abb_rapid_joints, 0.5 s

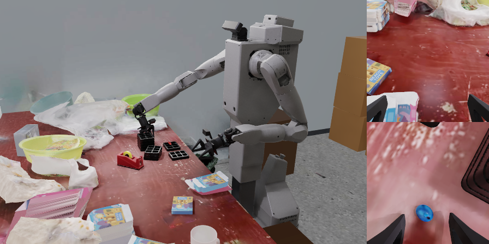R joints -40 -53 60 60 -7 35 81, 531 -404 23, -28 50 -82, 87 49 0, 48. L joints -31 3 2 -127 4 27 0, 444 243 168, 93 0 -36, 1 -100 1, 89. Camera 1049 1700 920, -32 -88 -34, -94 34 0
T_ROB_R: MoveAbsJ [-39.5,-52.8,60.0,59.6,-6.9,35.0,81.3], vmax, fine, tool0;
T_ROB_R: g_MoveTo 48.2;
T_ROB_L: MoveAbsJ [-31.2,2.8,2.4,-126.9,4.2,27.0,-0.2], vmax, fine, tool0;
T_ROB_L: g_MoveTo 89.0;

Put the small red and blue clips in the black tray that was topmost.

T_ROB_R: MoveAbsJ [-40.6,-52.4,62.4,58.1,-7.3,35.9,80.0], vmax, fine, tool0;
T_ROB_R: g_MoveTo 48.7;
